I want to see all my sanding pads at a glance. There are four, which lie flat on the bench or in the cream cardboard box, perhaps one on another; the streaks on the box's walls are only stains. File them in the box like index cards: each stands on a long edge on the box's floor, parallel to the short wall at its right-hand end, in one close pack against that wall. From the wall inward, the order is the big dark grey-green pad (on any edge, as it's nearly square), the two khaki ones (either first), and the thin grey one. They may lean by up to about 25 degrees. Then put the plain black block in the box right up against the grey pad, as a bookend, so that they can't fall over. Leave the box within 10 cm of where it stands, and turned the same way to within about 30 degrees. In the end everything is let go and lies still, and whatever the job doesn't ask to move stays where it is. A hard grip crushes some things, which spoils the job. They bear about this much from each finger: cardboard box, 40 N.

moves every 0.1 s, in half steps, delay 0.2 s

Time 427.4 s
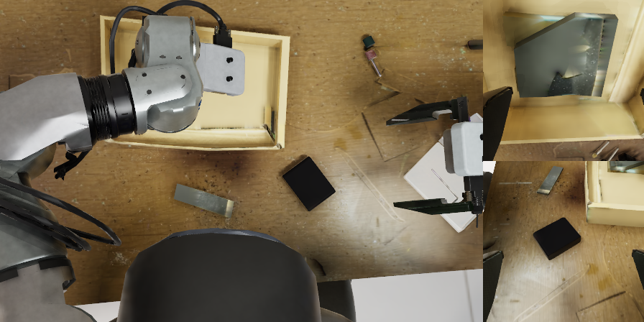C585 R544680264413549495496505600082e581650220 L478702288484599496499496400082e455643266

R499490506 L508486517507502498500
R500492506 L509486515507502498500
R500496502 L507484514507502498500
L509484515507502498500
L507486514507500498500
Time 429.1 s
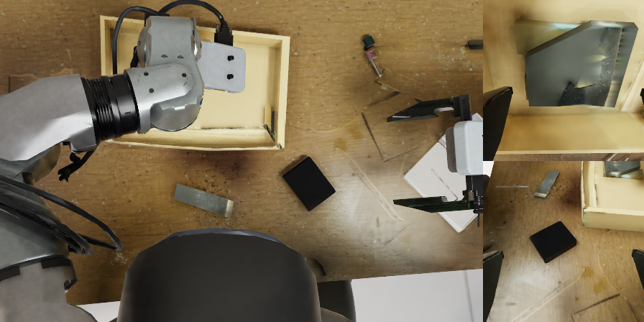C585 R544679265412548496497503600082e582647221 L478704290485599500498499400082e455645266

L496516499
L499510496
L501506496498498501475
L499506496498498501475
L497506495498498501485
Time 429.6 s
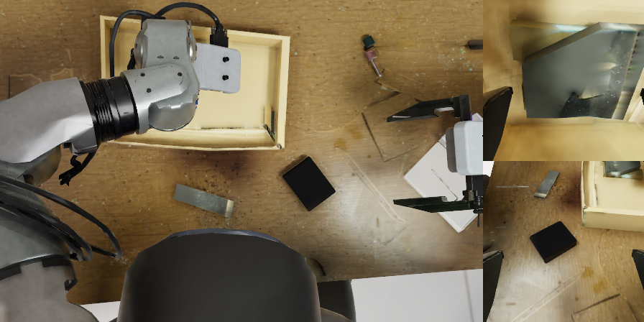C585 R544679265412548496497503600082e582647221 L477707290485599500498500400077e455647266

L497504495498500501494
L497504495498500501494
L497504497498500501494
L497504497500500500504
L497504497
L497504497
L497504497
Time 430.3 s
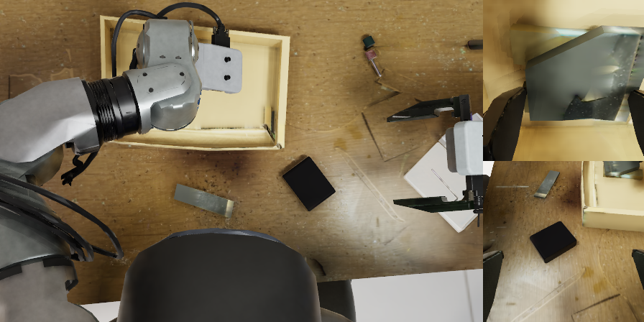C585 R544679265412548496497503600082e582647221 L477708291485599500498500400064e455647266

L497502497
L497502497
L497502497
L497502497
L499502498
L499502498
L499502498
L499502498
L499502498
L501490496
L503476495499502498500
L511462499501506480500
L525452506505510462500
L536448511507510440500
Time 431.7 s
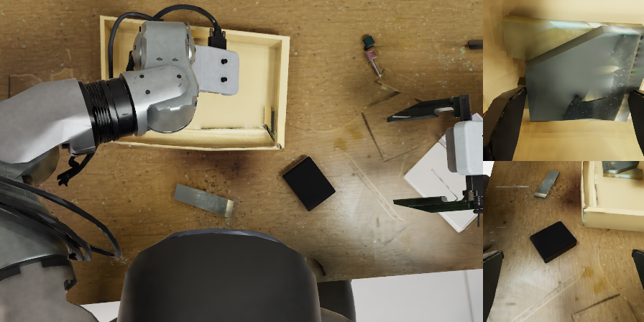C585 R544679265412548496497503600082e582647221 L476707290485599499499499400064e453647265

L551448511506512425500
L559450513507510415500
L575448513510510410500
L592454511508508409500
L600458513508506409500
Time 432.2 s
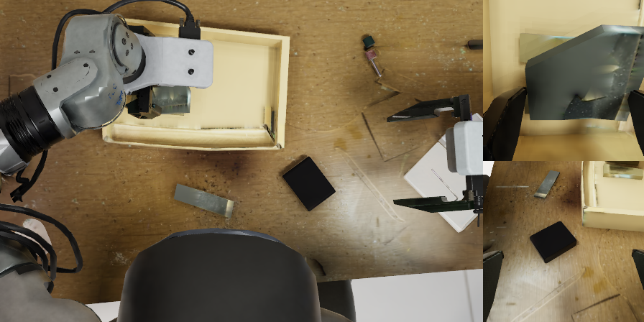C585 R544679265412548496497503600082e582647221 L479701289522597499498499400064e440648258

L602466511506506417500
L597470508505504423500
L581474508504502435500e533558485
L565480506502502445500e534552488
L543484509503500462500
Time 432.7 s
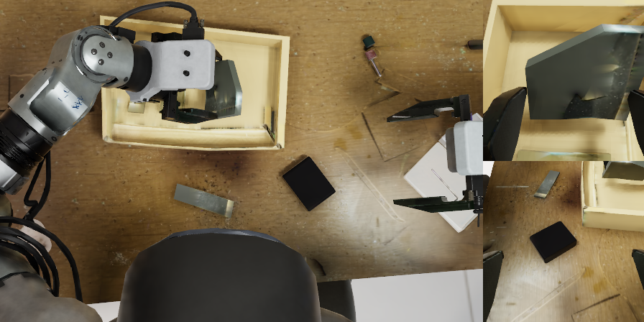C585 R544679265412548496497503600082e582647221 L500699287577564496495500400064e439660251

L529490507502502474500
L517490504504502484500
L511488505504502491500
L507484506506502493500
L507484504503502495500
